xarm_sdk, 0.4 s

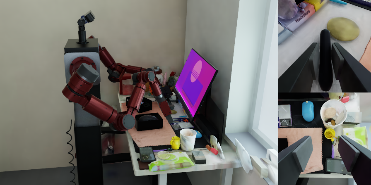R 459 -297 175, 40 0 -91, 1 -100 0, 45. L 595 256 22, 37 -56 -74, -84 -55 0, 20. Camera 79 -1767 882, 13 93 -34, 99 -14 0
right.set_servo_cartesian([459.1, -297.1, 175.1, 179.9, -23.8, 0.4])
right.set_gripper_position(493)
left.set_servo_cartesian([595.3, 255.6, 22.1, 179.8, -42.1, -56.7])
left.set_gripper_position(216)

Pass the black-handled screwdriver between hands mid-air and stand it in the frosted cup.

right.set_servo_cartesian([459.0, -286.3, 178.0, 181.9, -24.5, 1.0])
right.set_gripper_position(484)
left.set_servo_cartesian([580.0, 253.4, 61.2, 180.2, -44.9, -58.8])
left.set_gripper_position(88)
